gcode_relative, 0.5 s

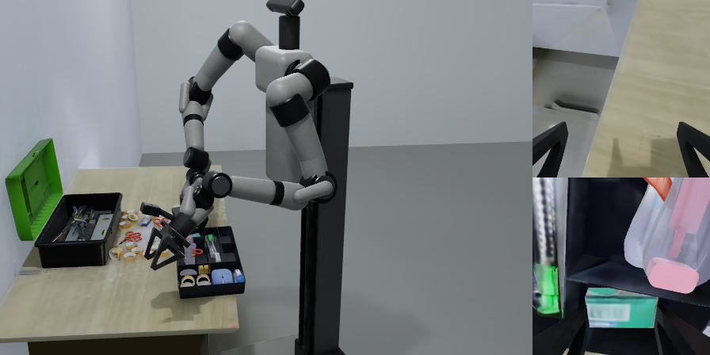R 320 -78 27, -3 0 -100, 100 -1 -3, 49. L 512 271 151, 74 10 -66, -2 -98 -18, 89. Base. Camera 750 1572 836, -36 -87 -34, -92 38 0

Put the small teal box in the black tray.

T1 G91 G1 X1.5 Y1.2 Z-5.9 A0.1 B-0.5 C0.3 S64.5
